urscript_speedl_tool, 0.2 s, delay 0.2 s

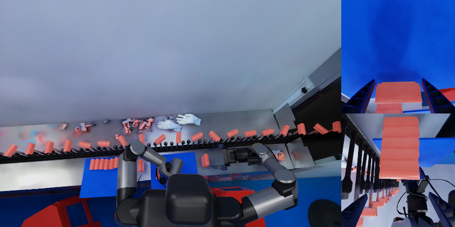R 260 1131 239, -85 53 2, 1 6 -100, 101. L -76 1259 153, -32 95 3, -14 -2 -99, 76. Camera 1291, -1 89 45, 100 1 0

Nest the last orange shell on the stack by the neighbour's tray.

speedl(in_tool([-0.012, -0.001, -0.013, 0.00, 0.00, 0.00]), a=5) # right
rq_move(1) # right
speedl(in_tool([0.015, -0.001, 0.004, 0.00, 0.00, 0.00]), a=5) # left
rq_move(73) # left
